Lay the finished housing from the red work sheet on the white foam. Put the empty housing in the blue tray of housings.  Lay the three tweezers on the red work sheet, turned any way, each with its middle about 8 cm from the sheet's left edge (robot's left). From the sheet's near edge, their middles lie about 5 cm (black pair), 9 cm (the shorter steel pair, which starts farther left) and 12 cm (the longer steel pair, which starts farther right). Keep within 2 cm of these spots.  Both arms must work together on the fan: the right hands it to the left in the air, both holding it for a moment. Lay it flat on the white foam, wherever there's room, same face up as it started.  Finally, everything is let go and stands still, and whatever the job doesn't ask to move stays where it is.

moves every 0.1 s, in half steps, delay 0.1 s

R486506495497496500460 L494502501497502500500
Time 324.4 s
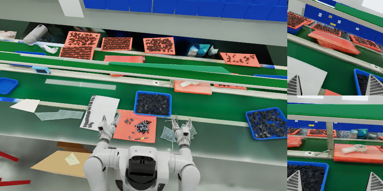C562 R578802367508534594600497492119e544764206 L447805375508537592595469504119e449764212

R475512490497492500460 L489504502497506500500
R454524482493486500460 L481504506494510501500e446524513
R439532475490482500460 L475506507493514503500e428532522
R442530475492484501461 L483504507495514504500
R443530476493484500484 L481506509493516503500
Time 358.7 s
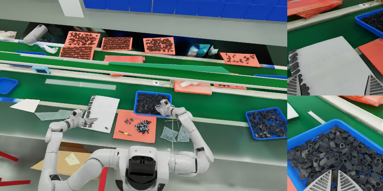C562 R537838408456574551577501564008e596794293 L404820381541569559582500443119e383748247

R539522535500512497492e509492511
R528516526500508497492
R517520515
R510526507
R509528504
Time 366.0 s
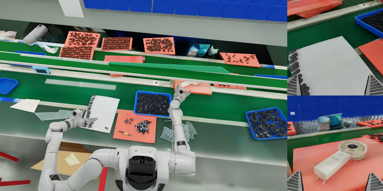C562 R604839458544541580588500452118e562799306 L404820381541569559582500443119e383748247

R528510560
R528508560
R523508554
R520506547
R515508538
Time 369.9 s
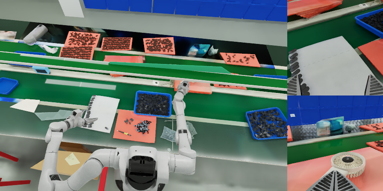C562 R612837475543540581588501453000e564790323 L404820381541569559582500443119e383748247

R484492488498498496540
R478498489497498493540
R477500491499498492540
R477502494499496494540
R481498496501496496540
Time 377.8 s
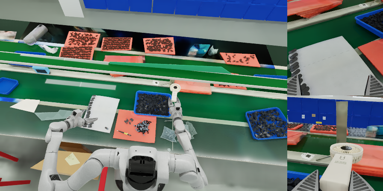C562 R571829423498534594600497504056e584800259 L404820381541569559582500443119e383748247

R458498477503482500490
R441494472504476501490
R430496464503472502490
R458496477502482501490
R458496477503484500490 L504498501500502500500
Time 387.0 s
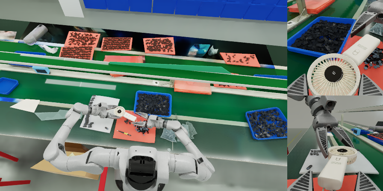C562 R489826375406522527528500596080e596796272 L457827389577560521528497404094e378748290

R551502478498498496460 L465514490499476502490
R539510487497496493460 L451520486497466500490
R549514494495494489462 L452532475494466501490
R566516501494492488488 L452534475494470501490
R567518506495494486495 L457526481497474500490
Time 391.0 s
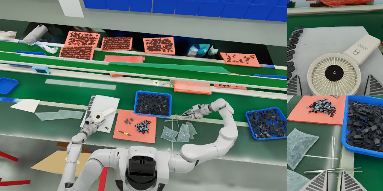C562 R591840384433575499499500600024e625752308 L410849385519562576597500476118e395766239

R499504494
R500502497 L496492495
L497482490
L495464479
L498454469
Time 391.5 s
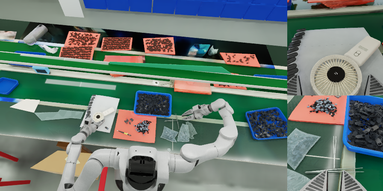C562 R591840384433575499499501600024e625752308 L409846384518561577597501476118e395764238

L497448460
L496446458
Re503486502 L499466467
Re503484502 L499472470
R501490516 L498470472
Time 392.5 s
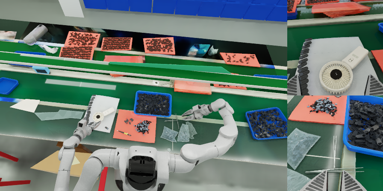C562 R591840383433575498499501600024e625750309 L406827372518562577597501476118e399751225

Re502484504 L503490490
Re504482505 L503490490
R501490513 L503492490
L500494490
R502506494 L501494491
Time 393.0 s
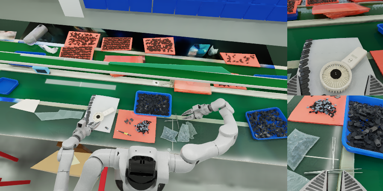C562 R591839384433574499499500600024e625748309 L406825371518562577597501476118e400750223

R502506494 L501494491
L503496492
Re502488504 L504500495
Re502488501 L502502497e506508499
R499492509
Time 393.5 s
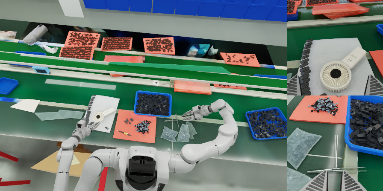C562 R591841383433575498499501600024e625748310 L406824370519562576597501475118e401749222

hold
R502504494
R504504495
R502502497
hold
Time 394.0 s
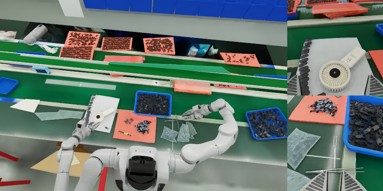C562 R591840383433575498498501600024e625747310 L406824369519562576597500476118e401749222

hold
hold
hold
R488504499
R478510499500500503500
R457522494499500504500
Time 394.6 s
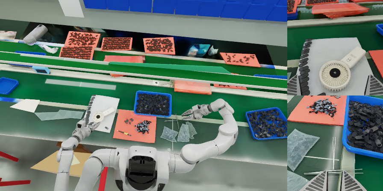C562 R590840384433574499499500600024e625747310 L406824369519562576597500476118e401750222

R440532491498498506500
R455526487
R455528487496498505500
R444534489498500506500
R446530486496498505500
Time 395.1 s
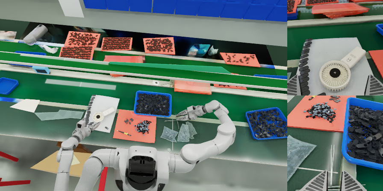C562 R578845384430571500498499600024e625749310 L406824369519562576597501476118e401750222

R456530486496498505500
R457536488
R468536489
R484534488
R497528490
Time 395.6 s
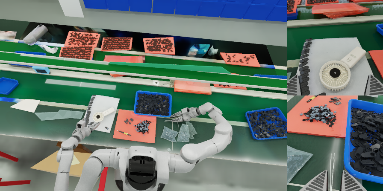C562 R569851383427569499498499600024e623752312 L406824369519562576597501476118e401750222

R497518493
R498508496499500502476
R497504498499500502476
R498502496499498502491
R498500496
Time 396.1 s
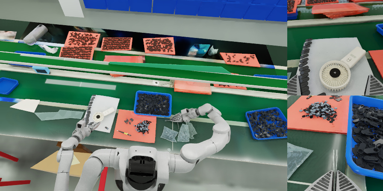C562 R569854383427569499498500600004e622754313 L406824369519562576597501476118e401750222

R498500496
R496500495
R498488496
R500474497
R504446501e522456486
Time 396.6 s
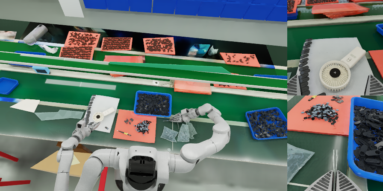C562 R568853382427568498497500600004e622753312 L406824369519562576597501476118e401750222

R506428502
R505430511
R505450506
R507478497
R507494497
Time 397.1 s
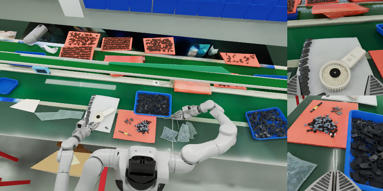C562 R567840383426568498497500600004e626745309 L406824369519562576597501476118e401750222

R505502496
R505504496
R505504496
R505504496
R504502498
hold
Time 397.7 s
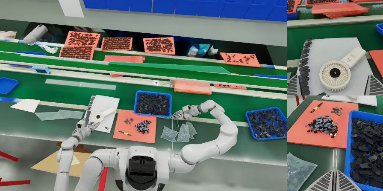C562 R568839382427568498497500600004e627744309 L406824369519562576597501476118e401750222

hold
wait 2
R487502498500502500496
R472502494
R447500491502506501496
R432498488502508501496
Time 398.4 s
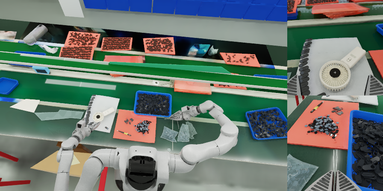C562 R564840381427568498498501600004e627744307 L406824369519562576597501476118e401750222

R437496489500508500496
R437496491500508500496
R431498490502508501496
R425498485502508501496
R425498485500508500496
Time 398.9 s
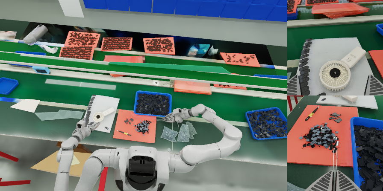C562 R548841378427568503505501600004e629741302 L406824369519562576597501476118e401750222

R425500485500508500496
R425500485502508501496
R454498489
R454498489500504500496
R440500491500506500496
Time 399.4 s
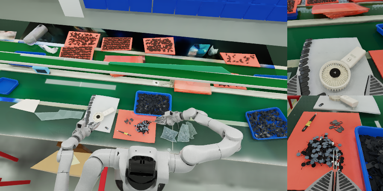C562 R533841374428569508511500599004e630741301 L406824369519562576597501476118e401750222

R421498483499506502496
R451500486
R450504481499504502496
R436504483499508502496
R420504474497508500496
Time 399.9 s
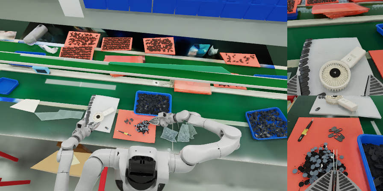C562 R519841373428568512516499599004e629741304 L406824369519562576597501476118e401750222

R422504475497506500496
R420502477499506502496
R419500479500506500496
R447500481
R447500481499502502496
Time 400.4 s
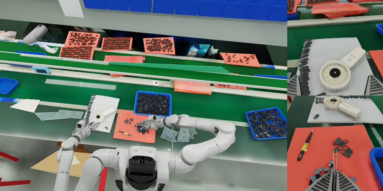C562 R502842368429569516522500597004e625743312 L406824369519562576597501476118e401750222

R436500486500506503496
R420500477499506502496
R447500481
R445502480499502502496e476530522
R436502483500506500496e467540528
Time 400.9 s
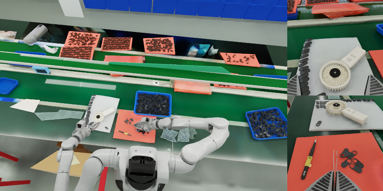C562 R489842366430569520527500596004e620747320 L406824369519562576597501476118e401750222

R422506468497508500496
R429514468497506500496
R439518475
R451520482499502502496
R468514489
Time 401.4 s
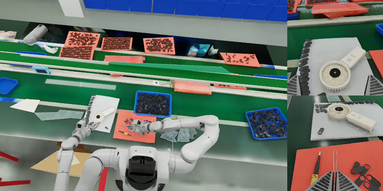C562 R475845362431569523531499595004e611755328 L406824369519562576597501476118e401750222

R480516493
R487518501
R489516502
R490512500e494522491
R491512499e494520491
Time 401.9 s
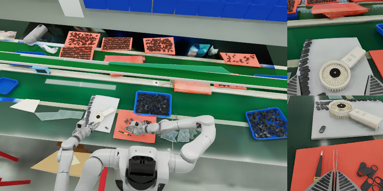C562 R472849361431569523532500595004e608759329 L406824369519562576597501476118e401750222

R495514496
R497508498
R495506496
R495508496
R494510495
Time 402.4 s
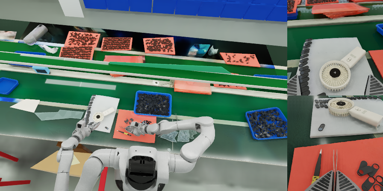C562 R471852361431569524532499595004e607761328 L406824369519562576597501476118e401750222

R494506495499502502514
R494502495499502502515
R495500496499502502513
R495498496
R495498496
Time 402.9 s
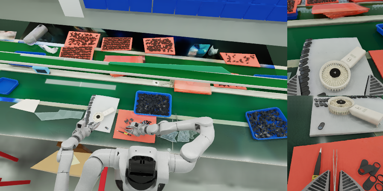C562 R471853361431569524533500595016e607762327 L406824369519562576597501476118e401750222

R497498498
hold
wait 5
R499490502
R499480502
R505458506
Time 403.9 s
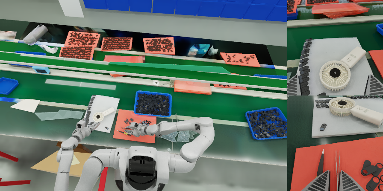C562 R470852360431568523533501594016e607762327 L406824369519562576597501476118e401750222

R511444508
R533446512502508497510
R553456511502514497510
R572474510501520496506e549490446
R581490507501522496500e551496433
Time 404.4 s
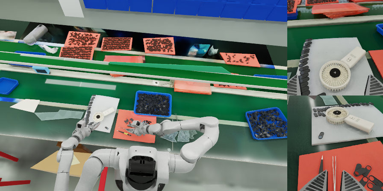C562 R476840361433568528539501592024e613757325 L406824369519562576597501476118e401750222

R577504499498520496500
R567506499498516496500
R555502503500514497500
R545502503500512497500
R536502501500510500500
